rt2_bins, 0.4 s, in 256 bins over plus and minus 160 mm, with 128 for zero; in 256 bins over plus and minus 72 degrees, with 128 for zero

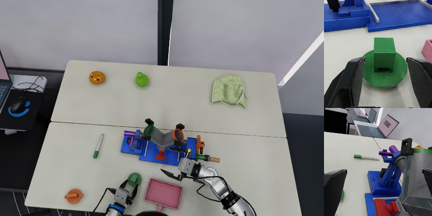R 291 -25 211, 33 93 -12, 92 -30 24, 81. L 224 122 37, 90 -35 -25, -36 -93 0, 43. Camera 39 -18 1109, 47 3 -88, 6 -100 0

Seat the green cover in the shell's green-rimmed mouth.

0 128 128 128 128 128 128 0 134 127 126 128 128 128 124
